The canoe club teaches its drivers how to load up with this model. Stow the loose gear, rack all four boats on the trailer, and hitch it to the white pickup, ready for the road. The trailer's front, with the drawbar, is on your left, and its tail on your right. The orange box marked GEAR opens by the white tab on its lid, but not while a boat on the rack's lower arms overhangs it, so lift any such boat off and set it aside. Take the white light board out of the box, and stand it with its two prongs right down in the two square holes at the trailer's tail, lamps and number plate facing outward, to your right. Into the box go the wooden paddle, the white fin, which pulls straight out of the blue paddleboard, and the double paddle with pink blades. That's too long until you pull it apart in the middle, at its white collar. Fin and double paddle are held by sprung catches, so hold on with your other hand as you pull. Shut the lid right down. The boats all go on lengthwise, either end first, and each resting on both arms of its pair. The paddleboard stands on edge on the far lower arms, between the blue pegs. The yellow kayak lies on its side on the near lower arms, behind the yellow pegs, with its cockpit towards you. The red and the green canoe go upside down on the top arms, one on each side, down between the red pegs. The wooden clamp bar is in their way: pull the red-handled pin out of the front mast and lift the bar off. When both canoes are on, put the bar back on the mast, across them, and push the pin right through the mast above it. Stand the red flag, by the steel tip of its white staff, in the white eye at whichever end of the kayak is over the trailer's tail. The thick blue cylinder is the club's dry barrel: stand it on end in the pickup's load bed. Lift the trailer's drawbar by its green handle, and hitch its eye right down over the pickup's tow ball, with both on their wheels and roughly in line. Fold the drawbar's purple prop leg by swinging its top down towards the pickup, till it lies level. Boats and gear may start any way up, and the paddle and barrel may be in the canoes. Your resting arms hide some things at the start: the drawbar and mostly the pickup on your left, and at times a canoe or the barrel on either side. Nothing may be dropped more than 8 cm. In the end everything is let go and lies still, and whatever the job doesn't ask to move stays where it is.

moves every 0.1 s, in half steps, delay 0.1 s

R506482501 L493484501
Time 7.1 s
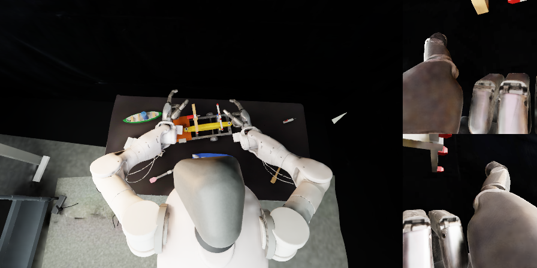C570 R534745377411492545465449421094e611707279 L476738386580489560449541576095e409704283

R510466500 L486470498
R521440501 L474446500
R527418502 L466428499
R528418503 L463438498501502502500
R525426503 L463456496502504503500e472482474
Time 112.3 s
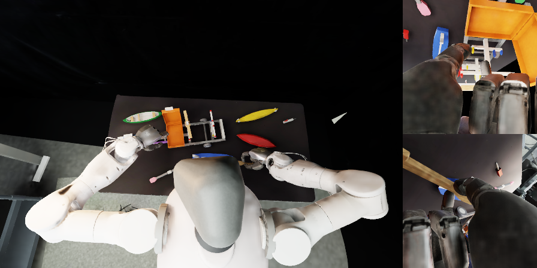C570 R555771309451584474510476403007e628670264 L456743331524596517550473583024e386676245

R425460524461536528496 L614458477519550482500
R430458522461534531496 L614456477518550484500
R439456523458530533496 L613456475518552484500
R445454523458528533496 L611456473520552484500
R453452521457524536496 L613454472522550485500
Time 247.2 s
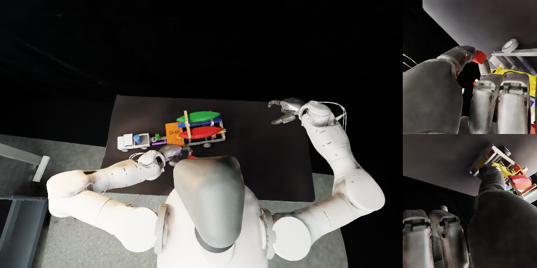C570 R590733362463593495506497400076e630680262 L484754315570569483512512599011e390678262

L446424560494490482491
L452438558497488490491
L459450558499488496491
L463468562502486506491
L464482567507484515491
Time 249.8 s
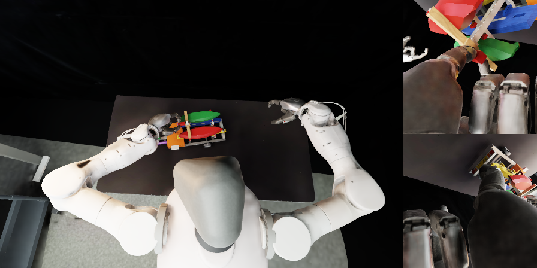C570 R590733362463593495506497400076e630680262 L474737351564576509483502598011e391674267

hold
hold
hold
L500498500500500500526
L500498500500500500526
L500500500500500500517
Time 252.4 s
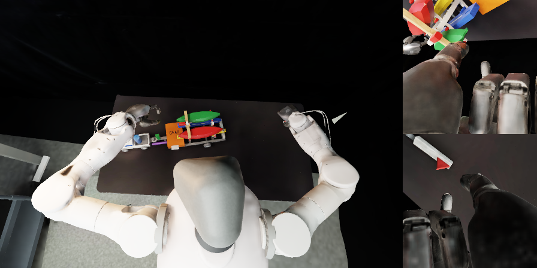C570 R620775372534594510521503402026e621688276 L444733358549587505490500599032e388672258

R514514504501500492500 L396508513495504519500
L403506510496502518500
L431502506496500511500
L460500504496500508500
L481500502
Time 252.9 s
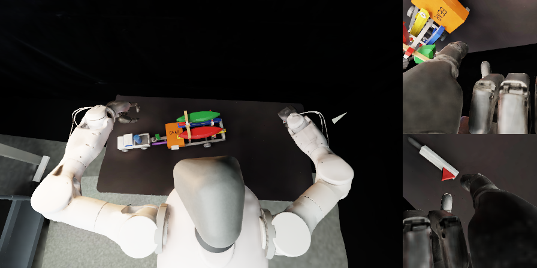C570 R622777373539592510521502402026e619690278 L420734361536593500491503600032e388672258

hold
hold
hold
R504512502
R508524504
R508530504498498501500
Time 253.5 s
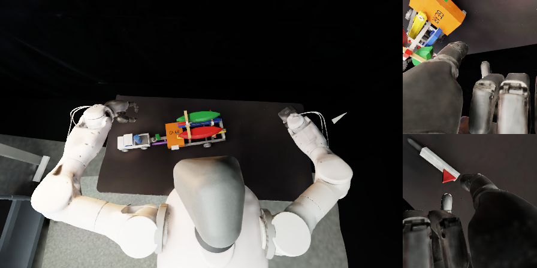C570 R623779373539592511521502402026e619691278 L418734361534594499492504600032e388671258

R509532505
R509530505
R508528504
R504514502
hold
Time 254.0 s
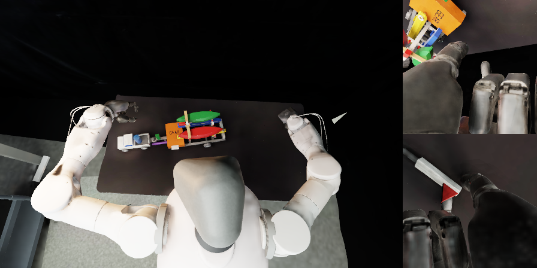C570 R626787375539592510522502402026e614696282 L418734361534594499492504600032e388671258

R498500501500500500474
R498500501500500500474
R500500500500500500494
R500500500500500500494
R500500500500500500494
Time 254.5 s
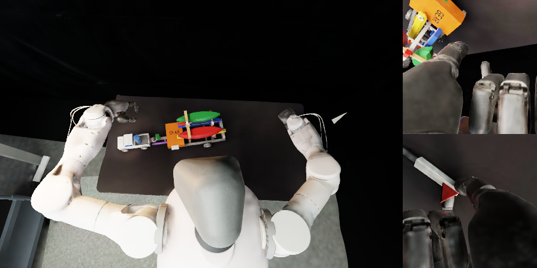C570 R626787375538592510522502402009e615695282 L418734361534594499492504600032e388671258

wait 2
R500484500
R500470500
R502466499
R502466499
R503480500
R502496499
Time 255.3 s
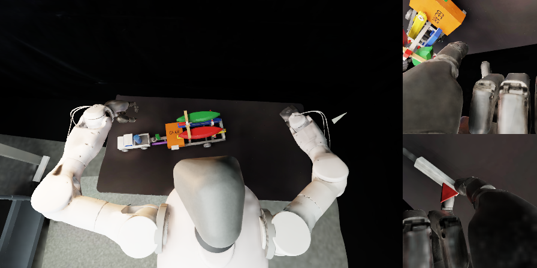C570 R625779375538592511522502402009e617691280 L418734361534594499492504600033e388671258

hold
hold
hold
R485498497498500507494
R469492494496502514494
R441482490491506527494
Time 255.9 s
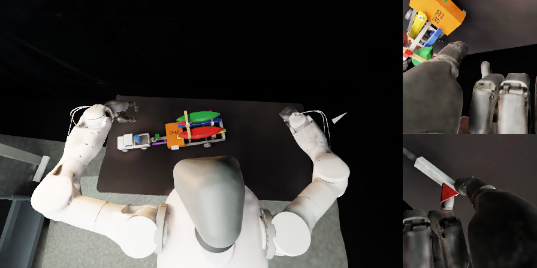C570 R623779374535593509522502402009e618691279 L418734361534594499492504600033e388671258

R418476486490506539494
R402470483489506544494
R397464479487506548494
R394458479486504550494
R396458478486504550494
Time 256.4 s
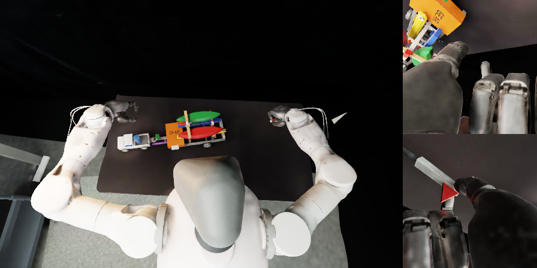C570 R598771370496600497516498401009e620689277 L418734361534594499492504600033e388671258

R397454476486502550494
R400452477486500550494
R400450477486500550494
R402450475483498549494
R402448475483496549494
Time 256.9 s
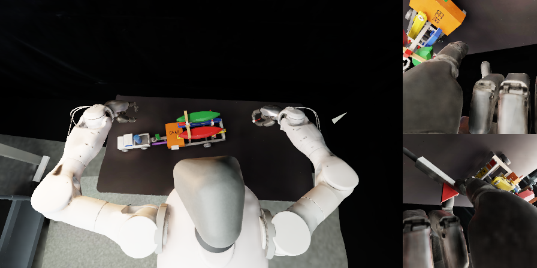C570 R570757363450585484517492402009e621691276 L418734361534594499492504600033e388671258

R401446474486496550494
R401448474484496548494
R399452472484494548494
R409466475488494537494
R421480478493494526494
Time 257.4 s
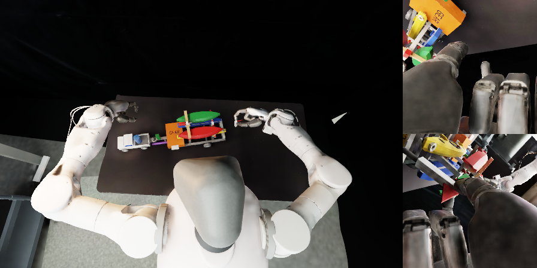C570 R543744356419551471526487404009e618695277 L418734361534594499492504600033e388671258

R442490485498496517494
R460498488499496508494
R481498495
R494498499
hold
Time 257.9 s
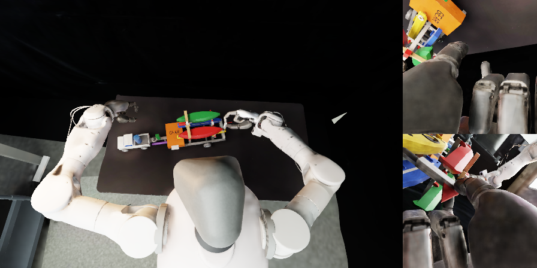C570 R532742353415541467531488406009e616698279 L418734361534594499492504600033e388671258

hold
R497504502501504502494
R494510505501506502494
R494514502
R497514500
R500516500
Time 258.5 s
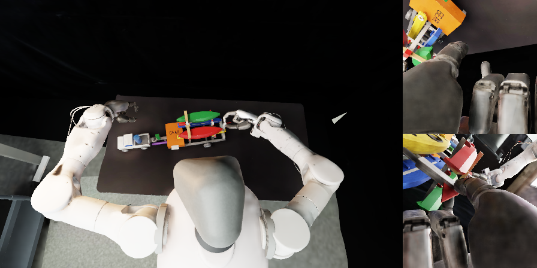C570 R531744354414541469529489405009e615700279 L418734361534594499492504600033e388671258

R500516500
R500516500
R500518500e495520497
R500516500e495522494
R499516498
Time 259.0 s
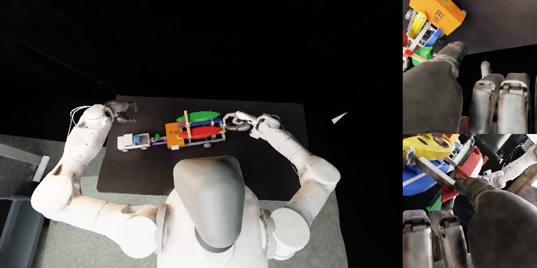C570 R531748354414541469529489405009e614702279 L418734361534594499492504600033e388671258

R499508498
hold
hold
hold
R500500500500500500527
R500500500500500500527
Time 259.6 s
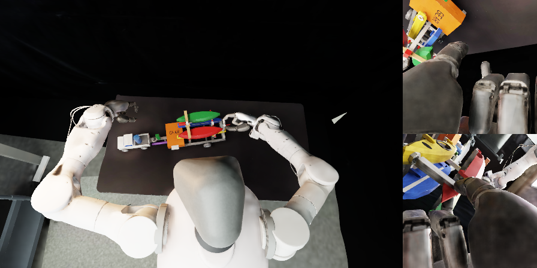C570 R531750354414541469529489405011e613704279 L418734361534594499492504600033e388671258

R500500500500500500517
hold
hold
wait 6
R510490500
R523480500
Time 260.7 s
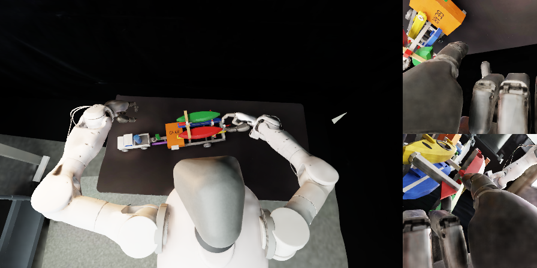C570 R531749354414541469529489405030e614703279 L418734361534594499492504600033e388671258

R534472498
R540466499502500499500
R548474503503502490500
R553482506505502483500
R574484510509504473500
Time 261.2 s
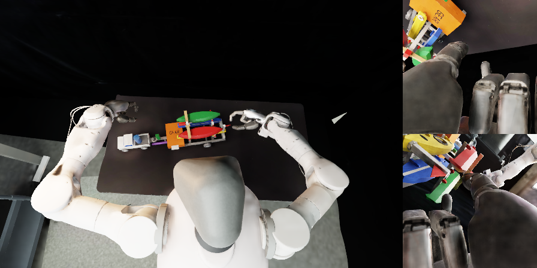C570 R542742354416545471527489404030e619698275 L418734361534594499492504600033e388671258

R592482514512506463500
R603478518512510460500
R605478517513510459500
R606480518514510456500
R606480518512512457500
